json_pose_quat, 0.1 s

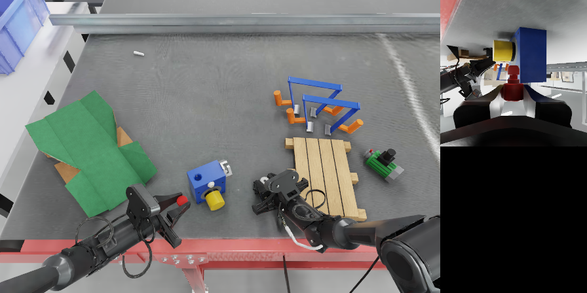R 354 -167 42, 83 36 -43, -40 92 0, 25. L 289 59 107, 55 -78 -29, 82 58 1, 26. Camera 0 -9 746, 57 -5 -82, -10 -99 -1
{"right": {"position": [0.354, -0.167, 0.042], "rotation": [0.523, -0.170, 0.828, 0.109], "gripper": 0.025}, "left": {"position": [0.289, 0.059, 0.107], "rotation": [0.529, 0.371, 0.714, -0.271], "gripper": 0.026}}

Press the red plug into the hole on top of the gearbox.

{"right": {"gripper": 0.000}, "left": {"position": [0.318, 0.053, 0.151], "rotation": [0.522, 0.376, 0.716, -0.271], "gripper": 0.000}}
